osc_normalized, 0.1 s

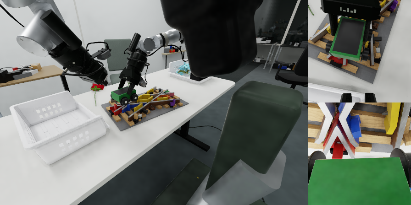R 295 142 151, -1 58 -82, -100 -2 0, 72. L 243 273 242, 14 -60 -79, -97 -22 0, 16. Camera -295 509 447, 62 -62 -48, -70 -71 0

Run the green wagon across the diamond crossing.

[-0.031, 0.008, -0.015, -0.001, -0.006, 0.046, -0.32, 0.000, 0.000, 0.000, 0.000, 0.000, 0.000, 0.65]
